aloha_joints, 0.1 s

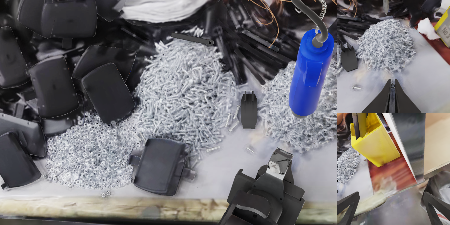R joints -8 -7 -10 -114 -8 -17 70, 441 -238 65, 77 -1 -63, -33 -86 -39, 99. L joints 23 4 -28 82 7 4 -48, 536 -41 24, 74 -37 -56, -44 -90 1, 6. Camera 306 11 1139, 27 11 -96, 3 -99 -10
[0.399, 0.075, -0.492, 1.435, 0.125, 0.071, -0.841, 0.06, -0.133, -0.126, -0.167, -1.996, -0.133, -0.293, 1.220, 0.99]

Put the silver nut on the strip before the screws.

[0.397, 0.066, -0.497, 1.411, 0.119, 0.073, -0.833, 0.00, -0.128, -0.125, -0.169, -1.995, -0.137, -0.291, 1.214, 0.99]
